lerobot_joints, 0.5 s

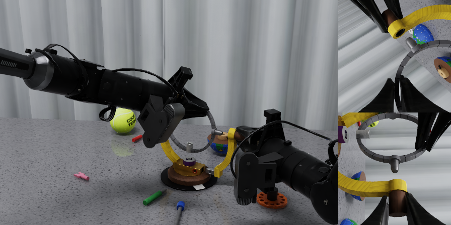R joints 16 94 -31 -22 -63 -76, 390 -130 112, 85 52 2, -2 0 100, 17. L joints -29 104 -77 91 -30 38, 414 -48 155, 49 -81 -31, 26 48 -83, 6. Camera -311 -83 391, 94 12 -32, 13 -99 0
{"right_j1.pos": 15.8, "right_j2.pos": 93.7, "right_j3.pos": -30.5, "right_j4.pos": -21.9, "right_j5.pos": -63.3, "right_j6.pos": -75.8, "right_grip.pos": 17, "left_j1.pos": -29.5, "left_j2.pos": 104.0, "left_j3.pos": -77.0, "left_j4.pos": 90.6, "left_j5.pos": -29.5, "left_j6.pos": 37.7, "left_grip.pos": 6}

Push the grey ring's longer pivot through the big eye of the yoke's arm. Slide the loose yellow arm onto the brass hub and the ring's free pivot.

{"right_j1.pos": 16.2, "right_j2.pos": 94.0, "right_j3.pos": -30.7, "right_j4.pos": -22.0, "right_j5.pos": -63.5, "right_j6.pos": -75.9, "right_grip.pos": 0, "left_j1.pos": -29.5, "left_j2.pos": 104.0, "left_j3.pos": -77.0, "left_j4.pos": 90.5, "left_j5.pos": -29.5, "left_j6.pos": 37.7, "left_grip.pos": 0}
